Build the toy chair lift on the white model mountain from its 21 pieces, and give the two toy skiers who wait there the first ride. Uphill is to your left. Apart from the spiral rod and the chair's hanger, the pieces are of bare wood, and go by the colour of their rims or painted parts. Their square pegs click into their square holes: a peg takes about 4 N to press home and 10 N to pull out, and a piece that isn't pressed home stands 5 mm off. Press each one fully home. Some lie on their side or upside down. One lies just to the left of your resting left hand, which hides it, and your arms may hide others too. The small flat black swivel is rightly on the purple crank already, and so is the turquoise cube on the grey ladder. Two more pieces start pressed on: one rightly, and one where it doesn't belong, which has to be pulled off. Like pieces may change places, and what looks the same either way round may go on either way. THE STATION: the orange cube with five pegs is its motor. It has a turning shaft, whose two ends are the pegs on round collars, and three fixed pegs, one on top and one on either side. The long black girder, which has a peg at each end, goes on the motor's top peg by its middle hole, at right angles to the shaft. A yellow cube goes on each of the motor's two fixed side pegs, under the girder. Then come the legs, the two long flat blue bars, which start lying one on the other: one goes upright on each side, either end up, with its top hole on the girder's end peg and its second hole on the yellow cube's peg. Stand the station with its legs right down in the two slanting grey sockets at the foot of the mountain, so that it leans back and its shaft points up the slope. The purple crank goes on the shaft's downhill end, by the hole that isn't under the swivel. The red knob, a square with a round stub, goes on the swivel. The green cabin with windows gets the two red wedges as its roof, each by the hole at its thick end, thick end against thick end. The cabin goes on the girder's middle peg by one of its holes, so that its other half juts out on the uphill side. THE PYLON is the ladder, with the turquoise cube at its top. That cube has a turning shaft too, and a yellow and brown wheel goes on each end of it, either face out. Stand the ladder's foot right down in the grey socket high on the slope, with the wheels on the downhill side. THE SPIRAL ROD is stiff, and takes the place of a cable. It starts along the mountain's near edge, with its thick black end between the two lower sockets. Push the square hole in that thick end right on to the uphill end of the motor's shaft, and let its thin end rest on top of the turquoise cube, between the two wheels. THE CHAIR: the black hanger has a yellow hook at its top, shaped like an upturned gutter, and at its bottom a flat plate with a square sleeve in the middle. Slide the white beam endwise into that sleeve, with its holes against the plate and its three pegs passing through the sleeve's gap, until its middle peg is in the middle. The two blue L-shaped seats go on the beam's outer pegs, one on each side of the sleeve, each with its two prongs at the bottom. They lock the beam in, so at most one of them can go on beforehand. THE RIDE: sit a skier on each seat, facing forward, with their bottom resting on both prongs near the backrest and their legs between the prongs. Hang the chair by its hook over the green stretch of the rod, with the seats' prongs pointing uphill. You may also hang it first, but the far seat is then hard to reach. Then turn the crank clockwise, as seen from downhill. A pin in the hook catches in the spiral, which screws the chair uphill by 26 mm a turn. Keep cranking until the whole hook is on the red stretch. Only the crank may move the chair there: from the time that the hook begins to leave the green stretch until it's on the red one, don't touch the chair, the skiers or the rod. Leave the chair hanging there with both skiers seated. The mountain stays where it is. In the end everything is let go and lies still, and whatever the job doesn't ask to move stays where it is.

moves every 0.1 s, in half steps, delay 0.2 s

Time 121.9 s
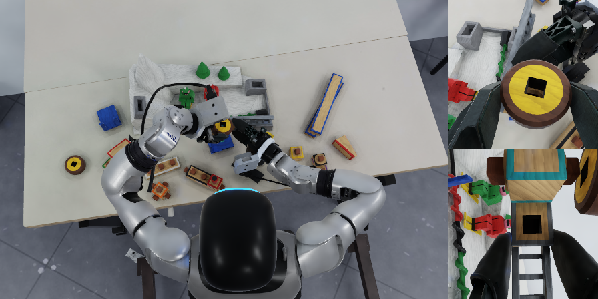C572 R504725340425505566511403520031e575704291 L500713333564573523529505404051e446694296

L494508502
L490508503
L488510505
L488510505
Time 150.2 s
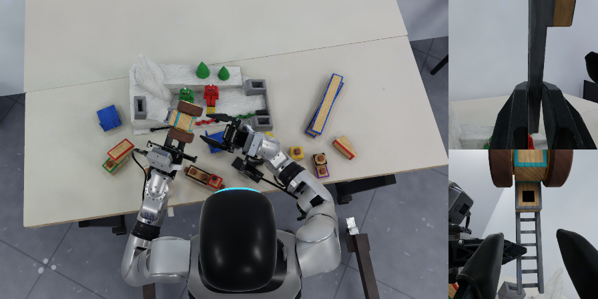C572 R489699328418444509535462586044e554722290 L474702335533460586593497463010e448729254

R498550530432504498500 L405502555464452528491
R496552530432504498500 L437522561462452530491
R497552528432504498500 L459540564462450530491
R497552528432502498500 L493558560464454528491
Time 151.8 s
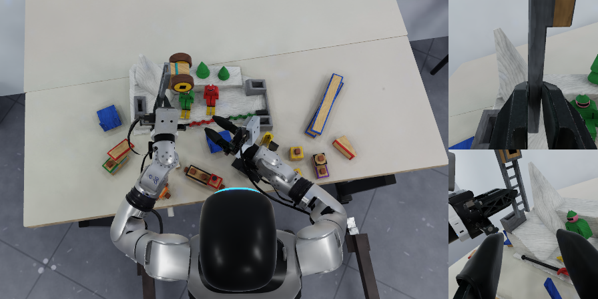C572 R490722340419481555542546578044e560725284 L460715355488506599596527510010e444722274

hold
hold
hold
hold
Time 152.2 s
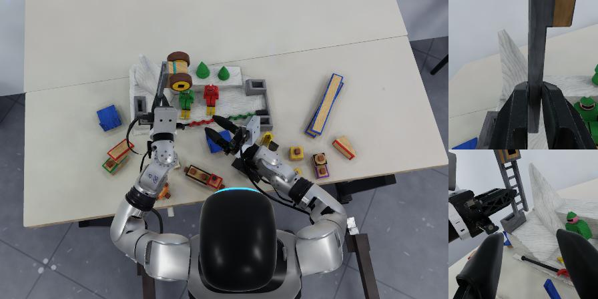C572 R490722340419481555543546578044e560725284 L459714355487505599595528511010e444722273

L484498495502502500491
L468494490506502500491
L457490488508502500491
L456486490508502498491
L462490492508502498491
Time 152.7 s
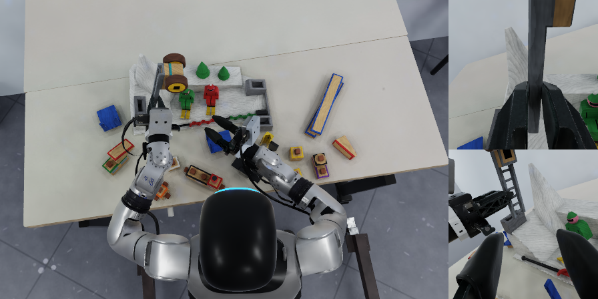C572 R490722340419481555542546578044e560725283 L456714354487504599595528511010e442721271

L470498492506500498491
L484500495
L492498498
hold
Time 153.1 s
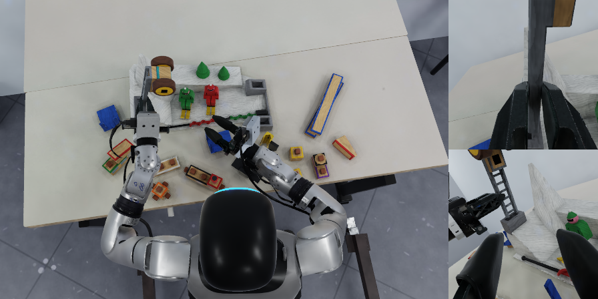C572 R490722340419481555542546578044e560725283 L450714352488501599596527511010e440720267

hold
hold
hold
hold
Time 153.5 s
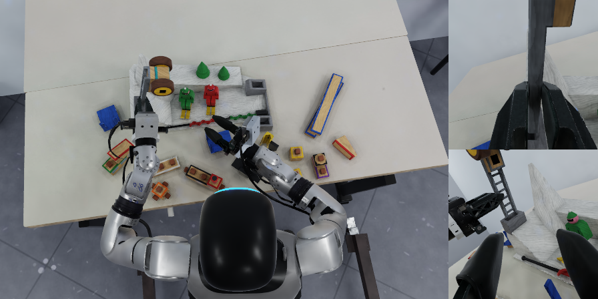C572 R490722340419481555542546578044e560725283 L449713352488500599596527512010e439720267

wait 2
L498504502
L496506502500502498491
L496510502
L496510500
L498508500
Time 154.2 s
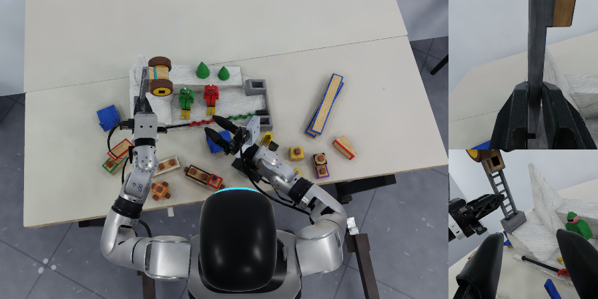C572 R490722340419481555542546578044e560725283 L449714352488500599596527511010e439720266

L500510498
L500510498498500500491
L502512498
L500512498496500500491
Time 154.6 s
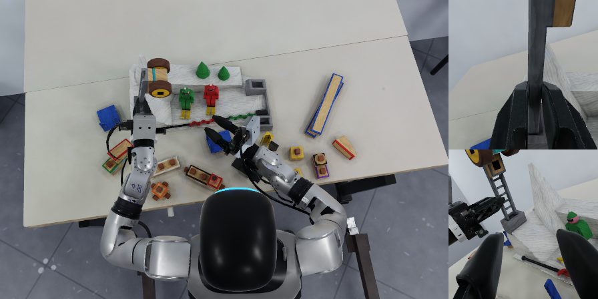C572 R490722340419481555542546578044e560725283 L448715352488500599596527511010e439721266

L498512496
L500514498494500500491
L502516502494498500491
L502518500492498500491
